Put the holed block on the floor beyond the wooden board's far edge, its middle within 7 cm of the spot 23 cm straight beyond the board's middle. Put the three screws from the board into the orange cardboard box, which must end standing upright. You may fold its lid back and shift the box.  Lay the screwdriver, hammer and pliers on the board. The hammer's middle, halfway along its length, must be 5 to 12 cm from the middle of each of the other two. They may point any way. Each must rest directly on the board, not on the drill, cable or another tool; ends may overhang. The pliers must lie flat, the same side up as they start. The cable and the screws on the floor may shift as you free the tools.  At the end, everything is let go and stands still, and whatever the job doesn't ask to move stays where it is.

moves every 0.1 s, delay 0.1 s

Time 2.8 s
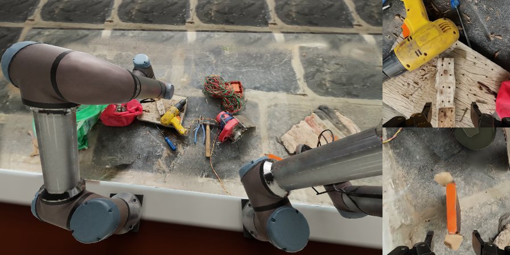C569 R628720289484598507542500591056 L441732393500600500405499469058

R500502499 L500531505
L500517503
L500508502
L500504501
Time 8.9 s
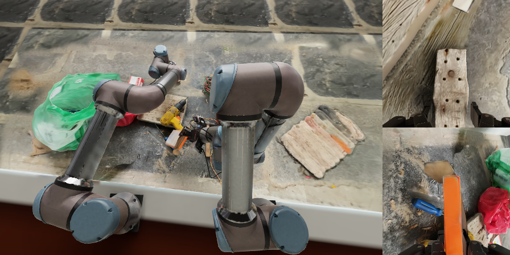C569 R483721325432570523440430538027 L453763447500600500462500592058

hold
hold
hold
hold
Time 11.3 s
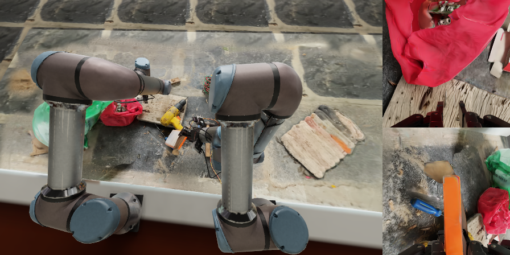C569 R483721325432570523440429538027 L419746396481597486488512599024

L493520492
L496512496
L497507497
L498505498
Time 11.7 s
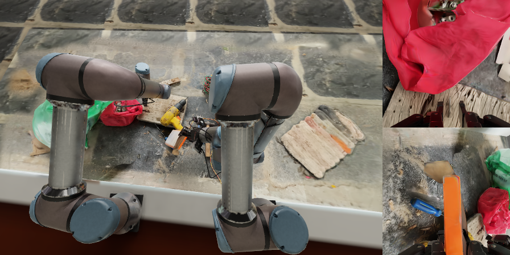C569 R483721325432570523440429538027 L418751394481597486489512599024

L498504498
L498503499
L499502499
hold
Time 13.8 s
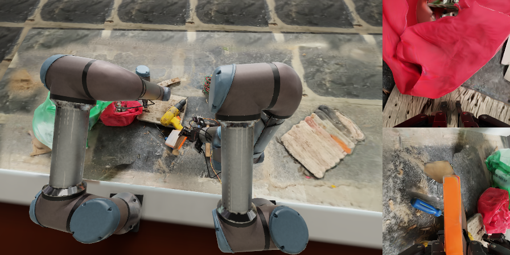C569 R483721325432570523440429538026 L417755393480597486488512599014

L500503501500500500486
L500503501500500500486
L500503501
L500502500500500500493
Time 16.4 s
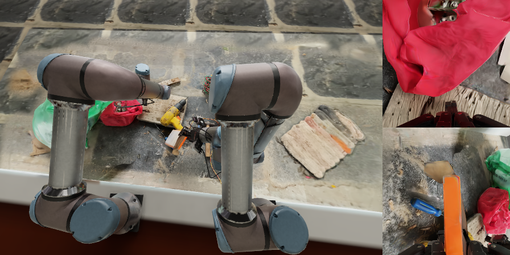C569 R483721325432570523440429538026 L417749394480597486488512599002

L515424478502492499498
L528429458504483498498
L538436441506475497498
L547445428508469496498
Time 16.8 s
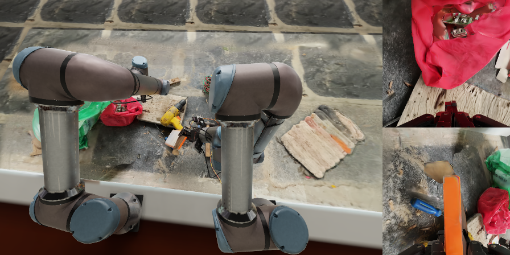C569 R483721325432570523440429538026 L422732387483598486480510597002

L552452421509465495498
L555455417509463495498
L556457415509462495498
L557458414509462495498
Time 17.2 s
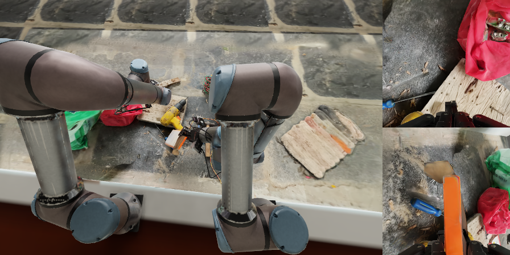C569 R483721325432570523440429538026 L434720369490599490453504588002

L557459414509462495498
L558461414509462495498
L559463414509462494498
L563470415508470495498
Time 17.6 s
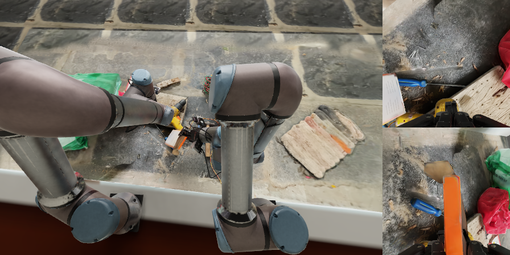C569 R483721325432570523440429538026 L448710348496600495428500569002

L567476416506478496498
L571484418503486498498
L574490421502492499498
L568502431501496499498
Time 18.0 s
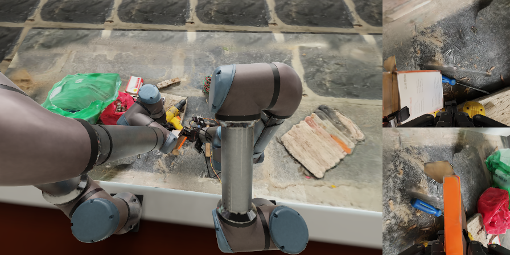C569 R483721325432570523440429538026 L464704328499600500416500555002

L560512442
L543522459
L528529473
L516525485
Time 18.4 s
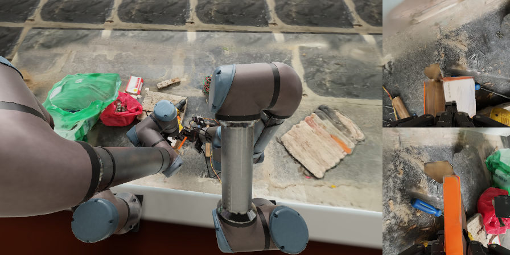C569 R483721325432570523440429538026 L478707315500600501416500554002

L508518492
L504511496
L502506498
L501503499
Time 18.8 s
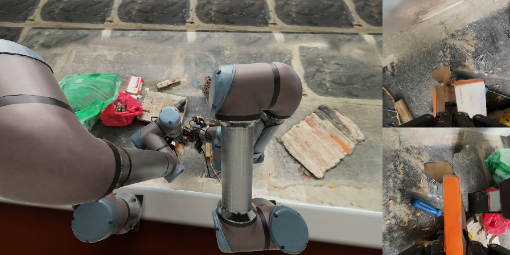C569 R483721325432570523440429538026 L480711314500600501416500553002

L500502499
hold
hold
hold
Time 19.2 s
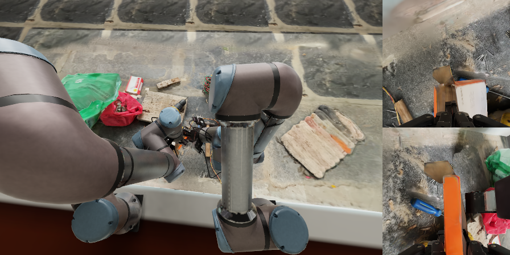C569 R483721325432570523440429538026 L480712313500600500416500553002

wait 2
L500500500500500500514
L500500500500500500508
L500500500500500500508
L500500500500500500508
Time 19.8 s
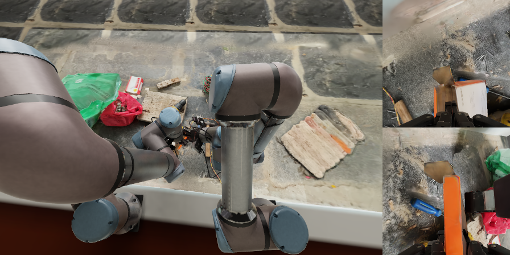C569 R483721325432570523440429538026 L480712313500600500416500553008

L494487505
L488475510
L469473528
L452476544
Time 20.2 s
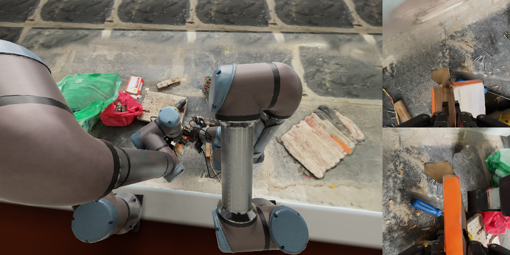C569 R483721325432570523440429538026 L478709315500600500415500553010

L438484560
L429492571
L430502581500496499514
L432512587499492498514
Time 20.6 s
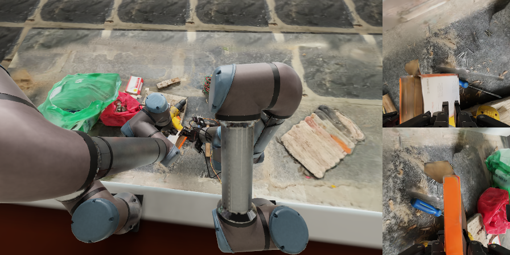C569 R483721325432570523440429538026 L464705329500600500415500553010

L438522592499488497514
L444529595498485496514
L448535597498483496506
L450538598498483496500
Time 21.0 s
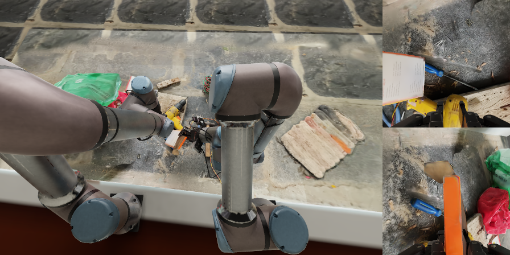C569 R483721325432570523440429538026 L450710351503600499410503544024

L452540598498482495500
L452540598499482495500
L453541598499482495500
L453541598499482495500
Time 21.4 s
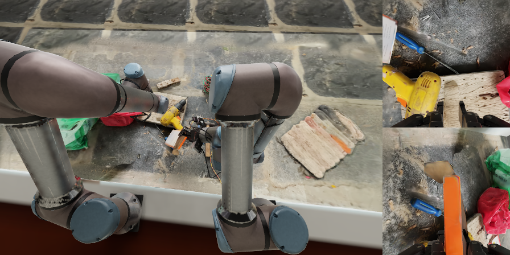C569 R483721325432570523440429538026 L439720375507600498405507531024

L456548594498483496500
L458554589498483496500
L469568567499487497500
L479579546499491498500
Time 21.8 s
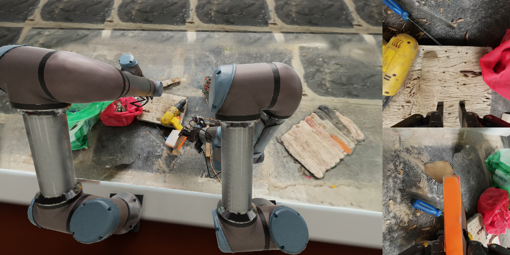C569 R483721325432570523440429538026 L429731397511599498402511517024

L489576527500495499500
L496569514
L499549507
L500531503
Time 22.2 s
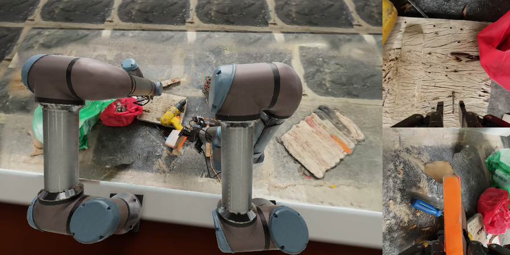C569 R483721325432570523440429538026 L427749403511599498401512513024

L500517502
L500508501
L500504501
hold
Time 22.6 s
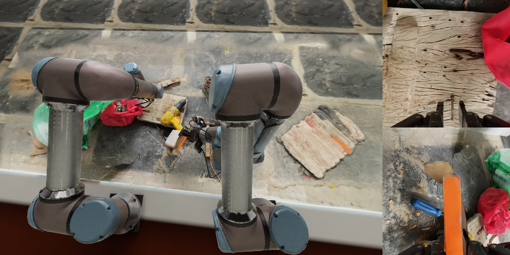C569 R483721325432570523440429538026 L427753404511599499401512512024

hold
hold
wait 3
L500500500500500500490
L500502500500500500490
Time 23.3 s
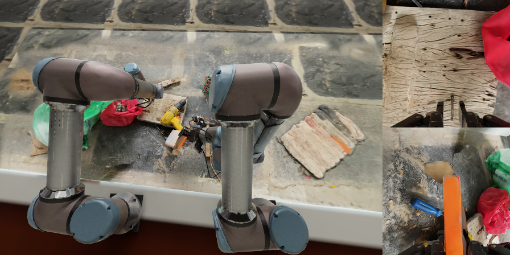C569 R483721325432570523440429538026 L427753404511599499401512512024

L500504500500500500490
L500505500
L500506500
L500506500
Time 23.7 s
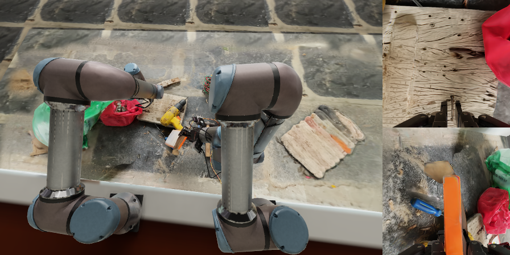C569 R483721325432570523440429538026 L427754404511599499401512512013

L500506500
L500506500
L499506501
L499506501
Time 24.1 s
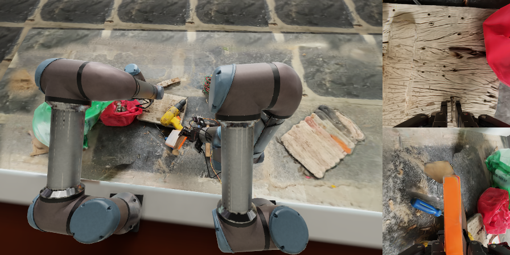C569 R483721325432570523440429538026 L427755404511599499401512512013

L499506501
L499505500
L500505499
L500505498
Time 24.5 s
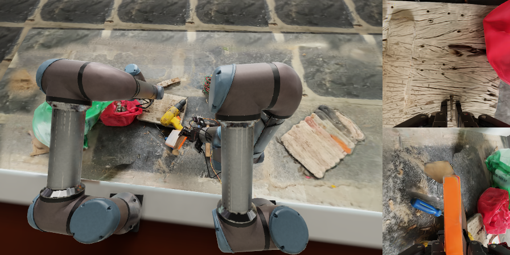C569 R483721325432570523440429538026 L427756405512599499401512512013

L500504497499500500486
L500504497499500500486
L500504497499500500486
L500503497
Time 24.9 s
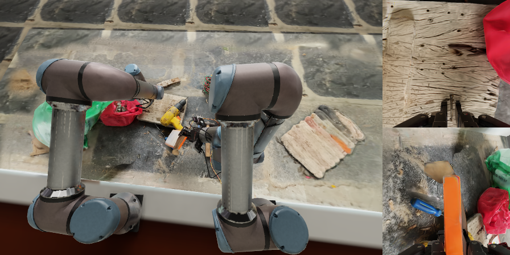C569 R483721325432570523440429538026 L427756405512599499401512512006

L499500497499500500493
L499498497
L499498498
L499497498
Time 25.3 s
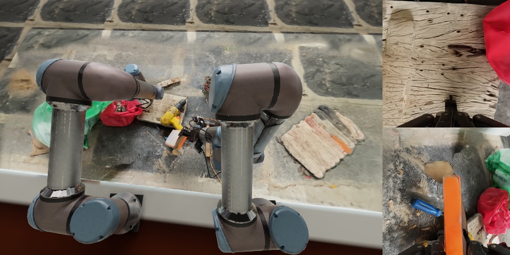C569 R483721325432570523440429538026 L426756404512599499401512512002

L500500500
hold
hold
hold
hold
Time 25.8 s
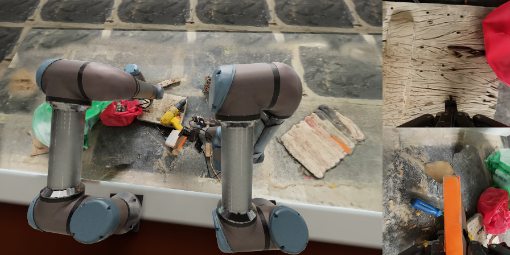C569 R483721325432570523440429538026 L426756405512599499401512512002

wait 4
L499489499
L497477499
L497459498
L497442499
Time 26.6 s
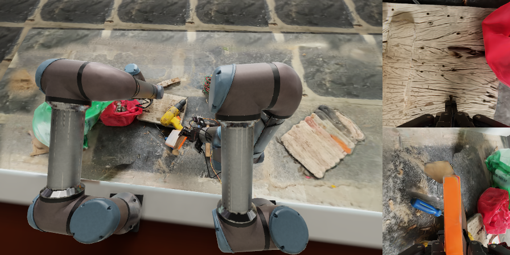C569 R483721325432570523440429538026 L426753404512599498401512512002

L504429485501502501498
L510420471501505501498
L521426449501509502498
L530434431501512503498
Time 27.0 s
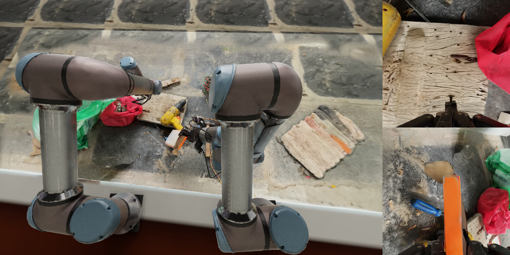C569 R483721325432570523440429538026 L428735398511599498402511516002

L536444417502515504498
L539451409502517504498
L541454405502517505498
L541456403502518505498
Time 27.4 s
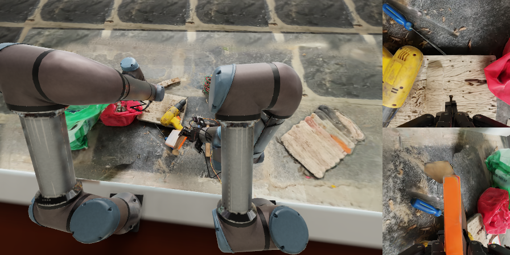C569 R483721325432570523440429538026 L436723380508600498404508527002

L541457403502518505498
L541457402502518505498
L543459402502518504498
L545461403502518504498
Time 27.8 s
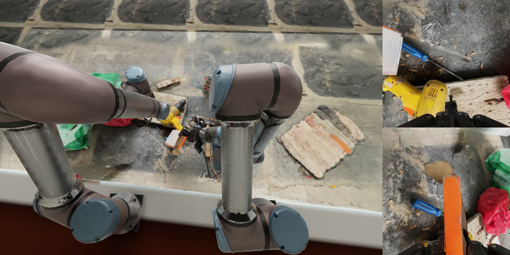C569 R483721325432570523440429538026 L447713357503600498409504541002

L552467405502515503498
L557472407502512503498
L565481412501508502498
L571487415501504501498
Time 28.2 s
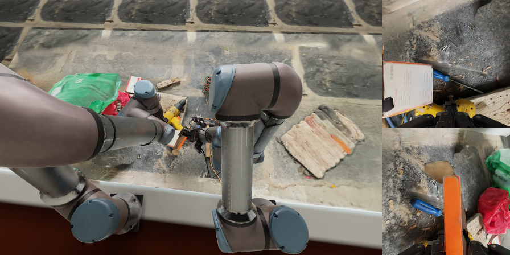C569 R483721325432570523440429538026 L460706334501600499415501552002

L567500427
L562510437
L545520456
L530527471
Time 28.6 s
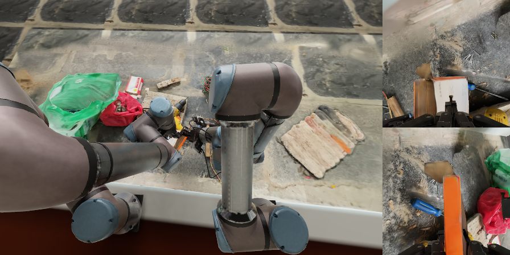C569 R483721325432570523440429538026 L475706317500600500415500553002

L516524484
L508517492
L503510496
L501505498
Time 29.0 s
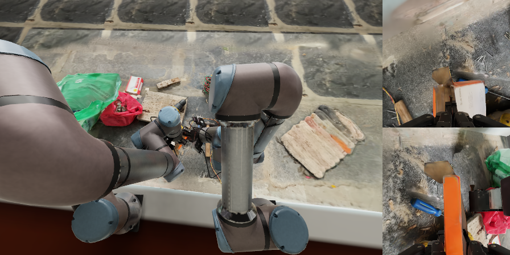C569 R483721325432570523440429538026 L479711313500600500415500553002

L500502499
hold
hold
hold
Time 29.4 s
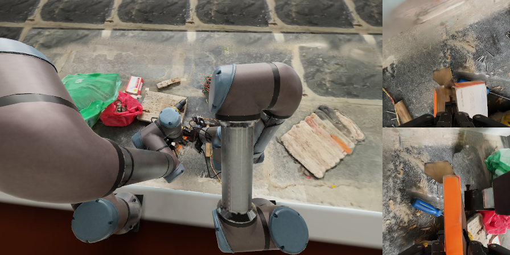C569 R483721325432570523440429538026 L479712313500600500415500553002

hold
L500500500500500500514
L500500500500500500508
L500499500500500500508
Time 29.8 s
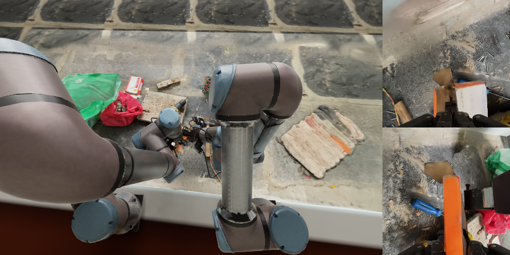C569 R483721325432570523440429538026 L479712313500600500415500553002

L500499500500500500508
L494487505
L488475510
L468474529
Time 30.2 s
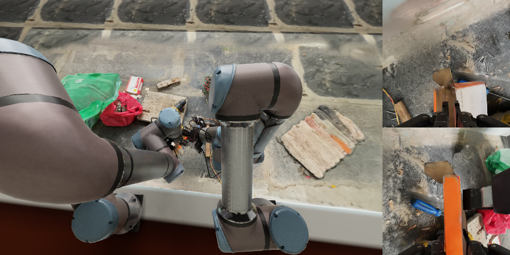C569 R483721325432570523440429538026 L479710313500600500415500553010

L451476546
L439486564500500500514
L433494577500500500514
L443507589500500499514
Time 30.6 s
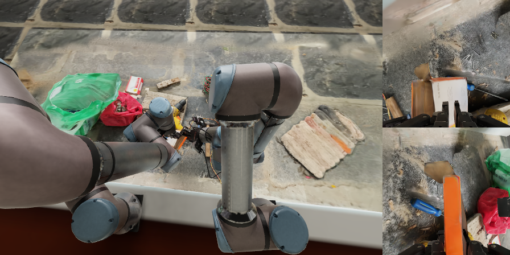C569 R483721325432570523440429538026 L468705325500600500415500553010

L455518597499499498514
L471529603498499496506
L485537606497499495500
L494542607497498495500
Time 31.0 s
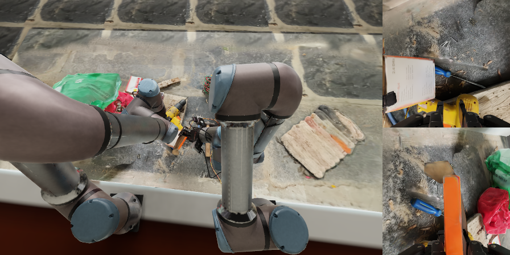C569 R483721325432570523440429538026 L458710348502600499415502553024

L499545608497498495500
L502547608497498495500
L503547608497498495500
L504554603497498495500
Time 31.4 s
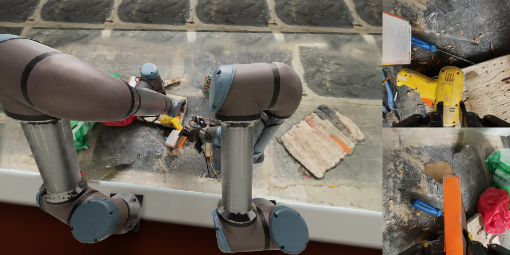C569 R483721325432570523440429538026 L459720374506600496414507551024

L504560598497498495500
L504572574498499496500
L504583551498499497500
L503579528
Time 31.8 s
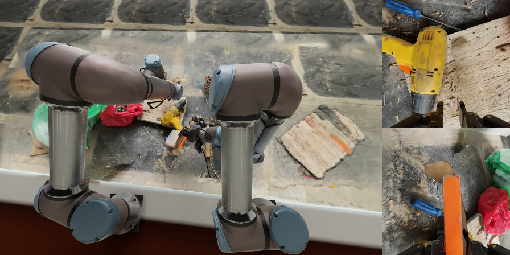C569 R483721325432570523440429538026 L460735396510599494414511550024

L503572513
L502551506
L502533502
L501519501
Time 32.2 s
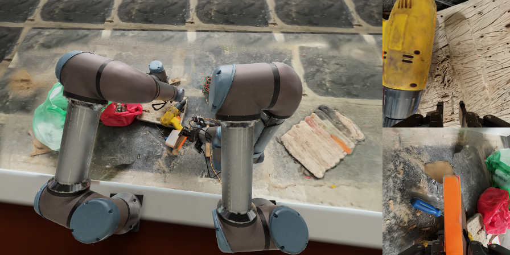C569 R483721325432570523440429538026 L461750399511599494414512549024

L500510500
L500505500
L500503500
hold
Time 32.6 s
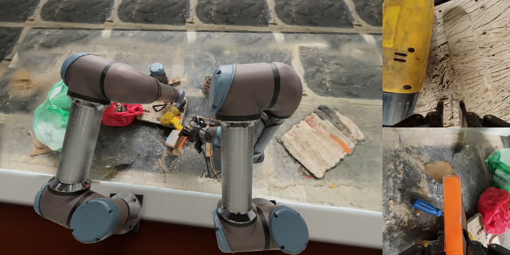C569 R483721325432570523440429538026 L461753399511599494414512549024

hold
hold
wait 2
L500500500500500500490
L500502500500500500490
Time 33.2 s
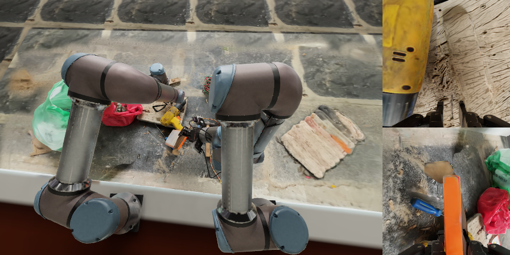C569 R483721325432570523440429538026 L461753399511599494414513549024

L500504500500500500490
L500505500
L500506500
L500506500
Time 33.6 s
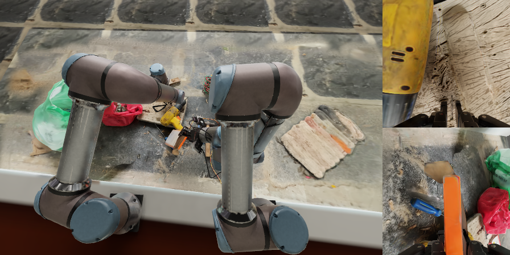C569 R483721325432570523440429538026 L461754399511599494414513549014

L500505500
L500505500
L500504500
L501504500
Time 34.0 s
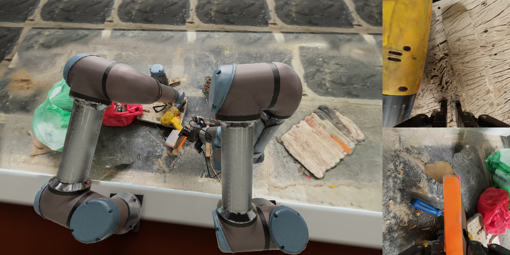C569 R483721325432570523440429538026 L461755399511599494414513549014

L501503500
L500503500500500500486
L500503500500500500486
L500504499500500500486
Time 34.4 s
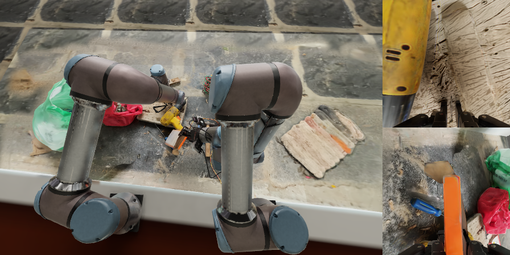C569 R483721325432570523440429538026 L461755399511599494414513549014

L500503499
L500503499500500500493
L500502499
L500502499
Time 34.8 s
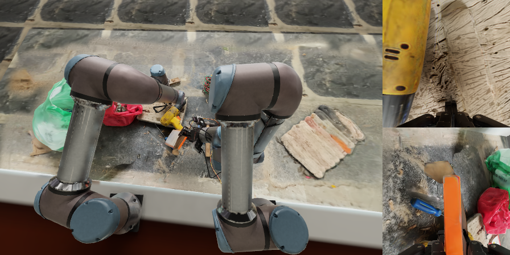C569 R483721325432570523440429538026 L461756399511599494414513549002

L500502498
L500500500
hold
L500499500
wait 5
L499488500
L498477501
L498458500
L497442499
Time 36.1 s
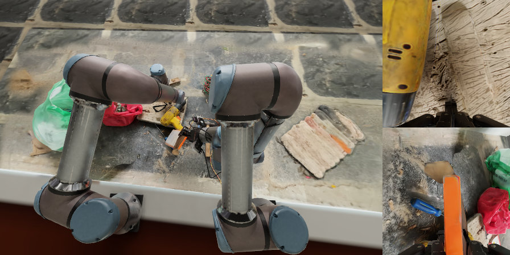C569 R483721325432570523440429538026 L461752399511599494414513549002

L497429483
L497420467501501501498
L496425443502501503498
L495433423503502504498
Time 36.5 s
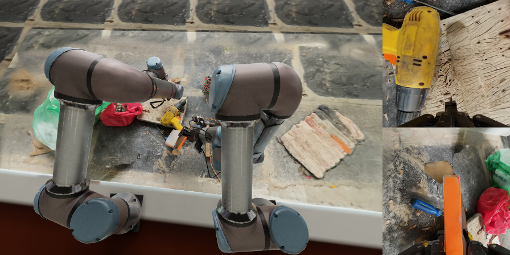C569 R483721325432570523440429538026 L460735395511599494414512550002

L494441409503502505498
L493447401503502505498
L493450397503502505498
L493452395503502505498
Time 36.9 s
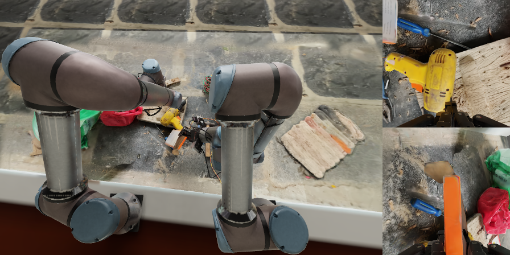C569 R483721325432570523440429538026 L459721373506600496414507551002

L495453393503502505498
L497454393503502505498
L510460394503502504498
L523466395503502504498
